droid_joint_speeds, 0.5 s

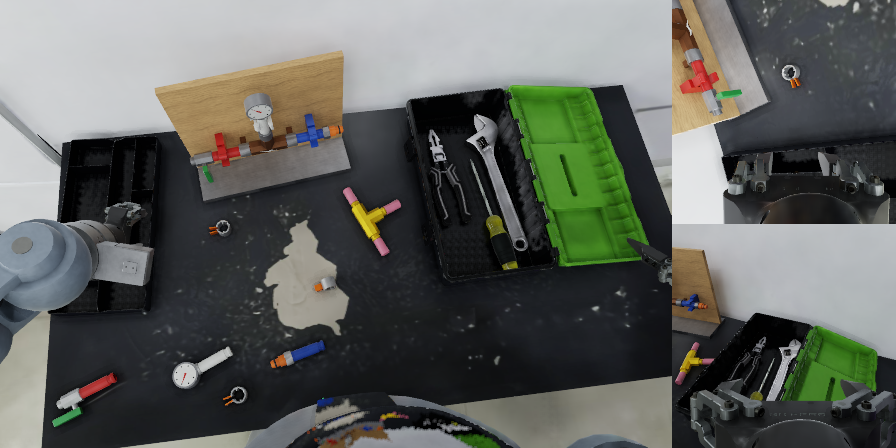R joints -127 52 107 122 49 -34 -52, 298 -455 279, 76 31 -58, 37 -93 -1, 103. L joints 129 7 -87 -128 7 30 53, 422 298 153, 45 -3 -89, -85 29 -44, 51. Camera 111 15 940, 34 -4 -94, -12 -99 0

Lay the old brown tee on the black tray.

[0.00, 0.00, 0.00, 0.00, 0.00, 0.00, 0.00, 0.00, 0.07, 0.92, 0.02, 0.19, 0.54, -0.13, 0.26, 0.52]
